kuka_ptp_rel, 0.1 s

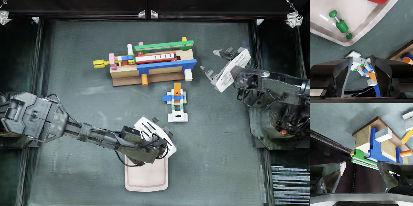R joints -26 -30 63 -61 17 -113, 185 -211 149, 54 53 -65, -75 65 -10, 60. L joints -15 38 -14 32 70 109, -19 -50 62, 49 -12 -86, 65 71 27, 31. Camera -180 -17 993, 25 -1 -97, 1 -100 1

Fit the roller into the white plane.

R: PTP_REL {A1 0.03, A2 -0.10, A3 -1.65, A4 1.59, A5 3.50, A6 1.36}
R: GRIP(61.2)
L: PTP_REL {A1 -0.23, A2 0.00, A3 -0.01, A4 -1.33, A5 -0.20, A6 -3.41}
L: GRIP(32.2)
